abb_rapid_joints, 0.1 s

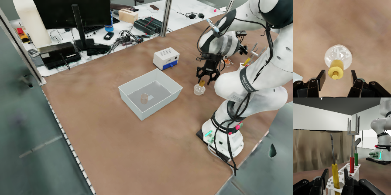R joints -13 53 41 -113 40 95 -143, 256 -124 159, -84 54 4, 54 84 1, 35. L joints -58 -13 20 -162 12 139 5, 255 346 106, -10 15 -98, -79 -61 -1, 56. Camera -57 1133 788, 48 -45 -76, -62 -78 7
T_ROB_R: MoveAbsJ [-12.9,53.0,40.8,-113.4,40.5,95.4,-142.9], vmax, fine, tool0;
T_ROB_R: g_MoveTo 35.4;
T_ROB_L: MoveAbsJ [-57.7,-12.6,20.2,-162.3,12.1,139.3,5.2], vmax, fine, tool0;
T_ROB_L: g_MoveTo 56.2;

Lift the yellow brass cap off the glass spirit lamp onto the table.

T_ROB_R: g_MoveTo 36.1;
T_ROB_L: MoveAbsJ [-58.0,-9.1,21.0,-161.5,10.6,142.0,6.7], vmax, fine, tool0;
T_ROB_L: g_MoveTo 55.8;
